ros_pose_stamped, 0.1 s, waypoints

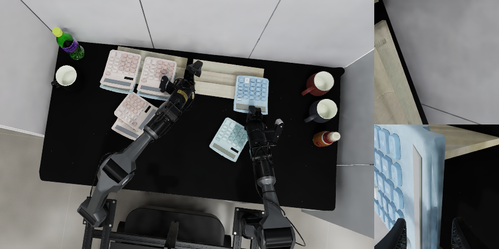R 417 -260 153, 76 5 -65, -65 2 -76, 28. L 542 -39 172, 78 -35 -52, 48 -21 85, 99. Camera 192 -39 1394, 13 1 -99, 7 -100 0
right_pose: {position: {x: 0.4167, y: -0.2597, z: 0.1525}, orientation: {x: -0.643, y: 0.641, z: -0.276, w: 0.314}}
right_gripper: {position: 0.0279}
left_pose: {position: {x: 0.5418, y: -0.0389, z: 0.1721}, orientation: {x: 0.732, y: 0.475, z: 0.267, w: 0.409}}
left_gripper: {position: 0.0989}

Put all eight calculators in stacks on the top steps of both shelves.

right_pose: {position: {x: 0.3817, y: -0.2575, z: 0.1722}, orientation: {x: -0.675, y: 0.609, z: -0.295, w: 0.295}}
right_gripper: {position: 0.0280}
left_pose: {position: {x: 0.5409, y: -0.0388, z: 0.1574}, orientation: {x: 0.739, y: 0.479, z: 0.261, w: 0.394}}
left_gripper: {position: 0.0994}
